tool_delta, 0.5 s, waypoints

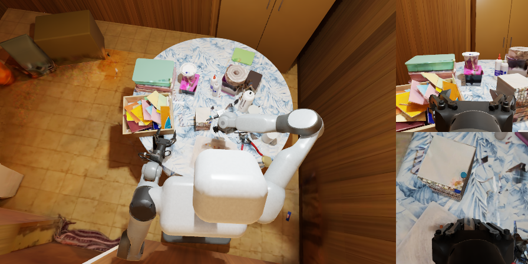R 145 1208 457, -8 97 21, 92 -1 39, 20. L -159 1135 436, 20 25 95, 98 0 -21, 89. Camera 1338, 2 94 34, 100 -2 0

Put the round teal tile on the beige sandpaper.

R557492455501504501499
